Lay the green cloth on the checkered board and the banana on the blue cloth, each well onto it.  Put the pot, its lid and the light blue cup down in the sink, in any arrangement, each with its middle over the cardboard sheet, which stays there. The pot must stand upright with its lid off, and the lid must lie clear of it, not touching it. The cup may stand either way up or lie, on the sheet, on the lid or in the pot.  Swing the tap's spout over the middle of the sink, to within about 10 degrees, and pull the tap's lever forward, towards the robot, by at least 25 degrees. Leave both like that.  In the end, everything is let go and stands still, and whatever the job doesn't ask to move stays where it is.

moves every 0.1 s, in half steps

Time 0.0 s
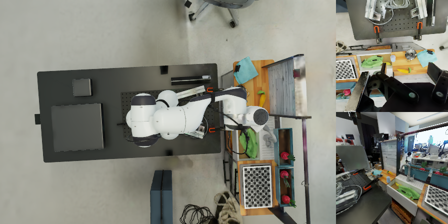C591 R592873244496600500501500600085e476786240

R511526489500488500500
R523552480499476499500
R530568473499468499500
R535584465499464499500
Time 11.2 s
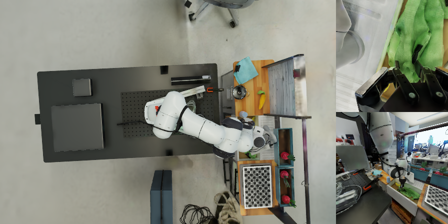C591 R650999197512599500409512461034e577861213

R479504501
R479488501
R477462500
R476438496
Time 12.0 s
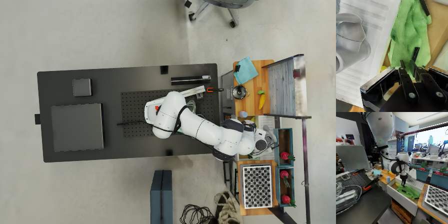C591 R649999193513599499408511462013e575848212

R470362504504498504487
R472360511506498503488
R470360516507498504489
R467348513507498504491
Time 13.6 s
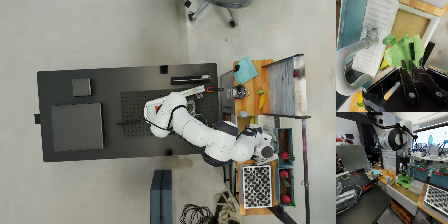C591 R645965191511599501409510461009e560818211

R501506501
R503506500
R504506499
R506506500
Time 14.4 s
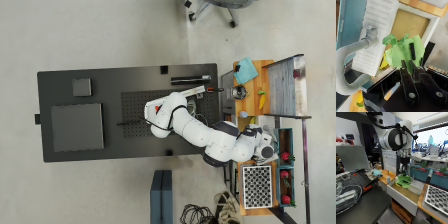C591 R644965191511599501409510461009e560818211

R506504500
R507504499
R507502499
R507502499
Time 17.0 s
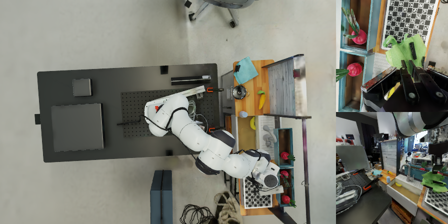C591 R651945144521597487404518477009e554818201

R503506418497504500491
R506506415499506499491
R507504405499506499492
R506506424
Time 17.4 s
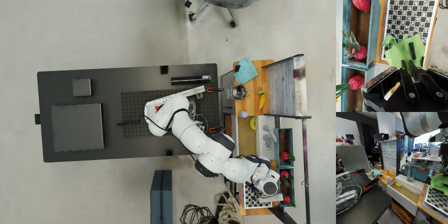C591 R652945132523596484404520480009e555823197

R506506418499506499492
R507508414499506499492
R509506404497506497492
R506506421
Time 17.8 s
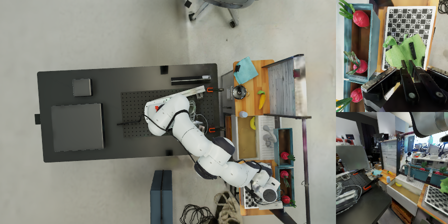C591 R654945120525595482404522483009e555828193

R507506417497506500492
R507508414499506499492
R511506404497506497492
R507506419
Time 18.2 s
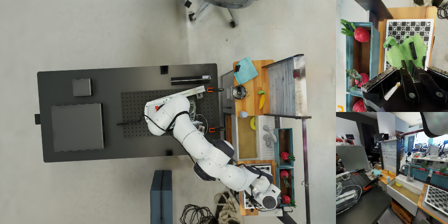C591 R655945109526594479404523486009e555835189

R506528438499504499492
R507548459499506499492
R506566497
R504576527
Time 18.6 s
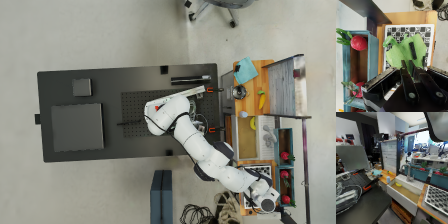C591 R655951104526594479404524488009e556842187

R504568538
R501566549501506501492
R494566557504508504492
R487560552506508506492
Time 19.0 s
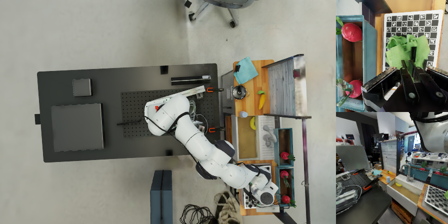C591 R657961112526595481404524489009e559846188

R484560549506510506492
R483556542506510506492
R484550538504508504492
R486538528503508503492
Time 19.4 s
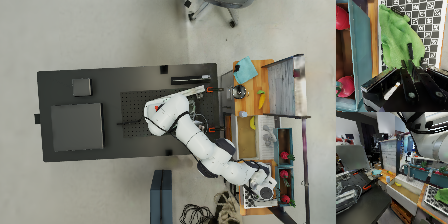C591 R657970119523596484403522492009e561849189

R486530523500506503492
R487524518
R486522517
R487520516
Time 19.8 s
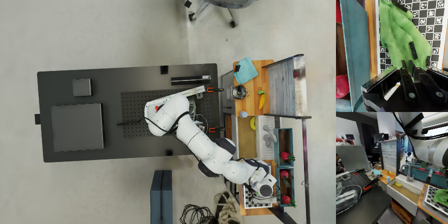C591 R657974122523596485403522493009e562850190

R486520514
R486518511
R486516511
R486514508
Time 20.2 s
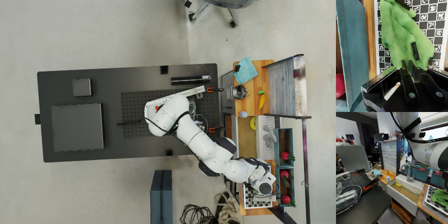C591 R657976124523596485403522493009e562851190

R486512508
R486508506
R486506503
R486504500497504500539
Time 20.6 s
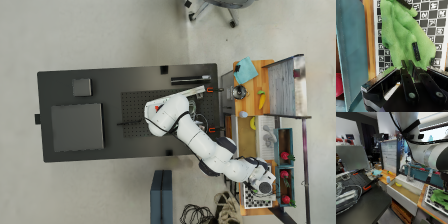C591 R657977125523596485403522494009e563852191

R486504500497504500539
R486504500497504500537
R484502501499504501528
R487502501499502501519
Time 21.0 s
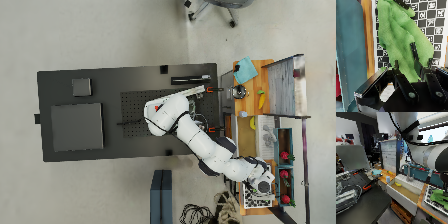C591 R656978125523596484403523494036e563852191

R492498503499502501511
R494494503
R497492503
R497492503
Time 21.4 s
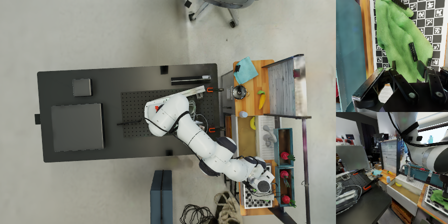C591 R656978125523596483403522495047e563851191

R497492500
R497494500
hold
hold
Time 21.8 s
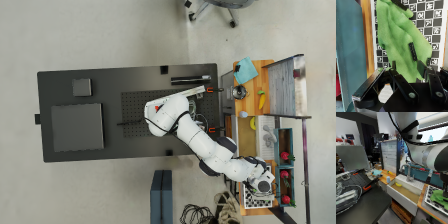C591 R655977125523596483403522495047e563850191

hold
hold
hold
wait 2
R506458514
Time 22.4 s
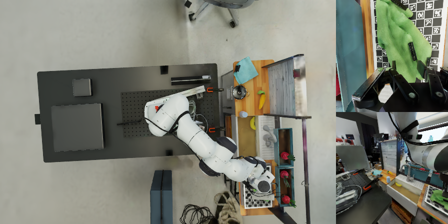C591 R655977125523596483403522495047e563849191

R511416531
R520416559506496494500
R523432588513492490500
R523460605518490487500
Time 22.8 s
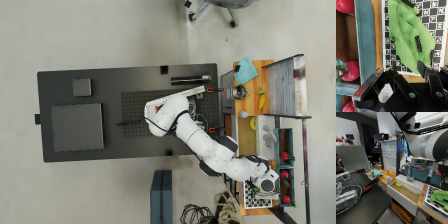C591 R659967132525596485403525494047e562842193

R511484582516492487500
R517502574516492484500
R523514571516492482500
R534520579517490480500
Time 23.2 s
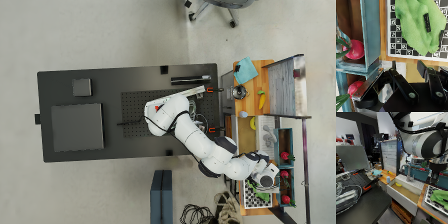C591 R662967144530595493405530493047e560838193

R531514559514492483500
R540526554514496486500
R547540550514498486500
R555552555516500484500
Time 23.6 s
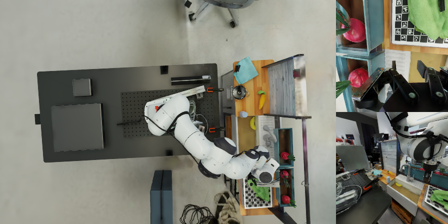C591 R665970155533594500406533493047e560840192

R551546540513500484500
R554550537511502486500
R557550540511502486500
R559548542511504486500
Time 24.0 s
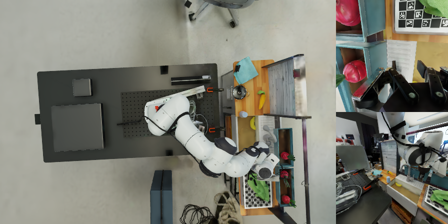C591 R669977164536593506407536494047e562845192

R554540557508504489500
R547534566506504489500
R538524575503504492500
R531518579503506492500
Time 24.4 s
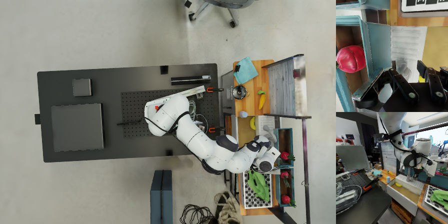C591 R673981176538592508408538494047e565849194

R500516557501506493500
R470514527500506494500
R446512500500506497500
R431508484500506497500
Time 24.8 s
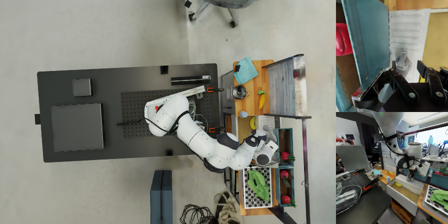C591 R671984183540591509409540495047e566848196

R418466486
R408428493
R393404511500502500486
R377390527500500500486
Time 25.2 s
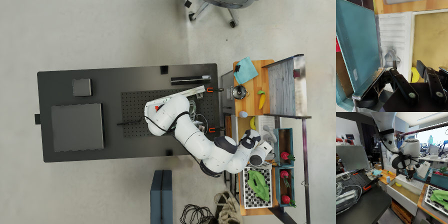C591 R661980182540591508409541498045e562841193

R400416527500498500488
R432442520
R466466508
R492480500
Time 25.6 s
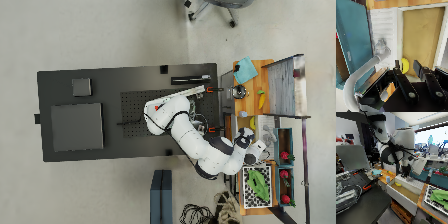C591 R648971187538592508408539497033e555827193

R504488496
R510492493
R508494492
R507496493
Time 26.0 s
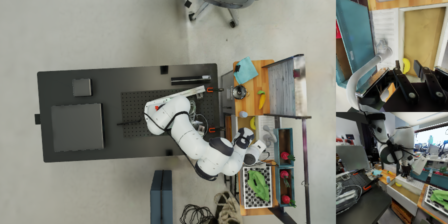C591 R648970186540591508408540497033e554827193

R506500494
R506500497
R504502499
R504502499
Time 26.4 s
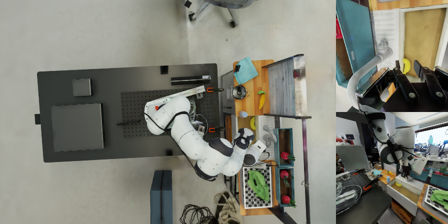C591 R648969186540591508409541497033e554827193

R504502499
R504502499
R504502499
R504502499
R503502500
R503504500
R501504501
R501504501
R501504501
R501504501
R501504501
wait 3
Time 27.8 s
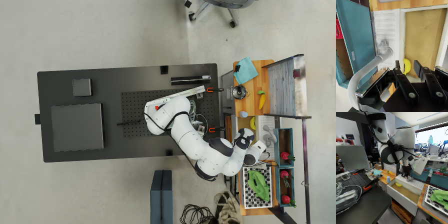C591 R649969186540591508409541497033e554827193

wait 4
R487502527503514506508
R476502555506526508508
R473502561507530510507
R463496574506536511508
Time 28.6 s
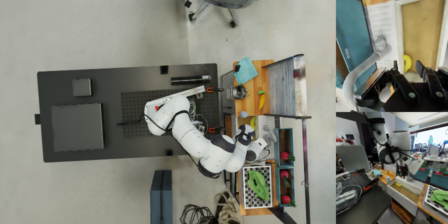C591 R648972193538592509408538506041e557827197

R455488576507540513508
R453482558504536513507
R452482562504538513508
R448482564504542513508
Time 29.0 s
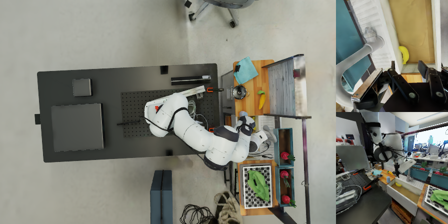C591 R645973204533594507408531523054e562824207

R453484552504538510506
R452486559506542511504
R450490564507546513500
R452492562508552514500
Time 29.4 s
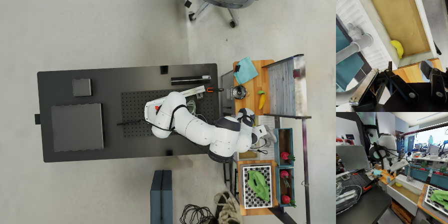C591 R640975215528596505412524542061e565821217

R453494564508554517500
R458494562510554518500
R458496559511556520500
R460496554513552518500
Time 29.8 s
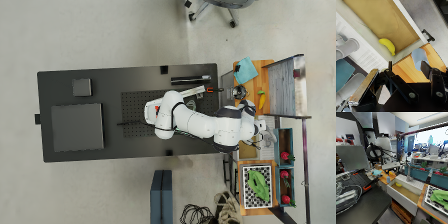C591 R637977226522597504424514563061e568820229

R465494544510548516500
R469494534508540514500
R475492517506530511500
R479490516506524508500
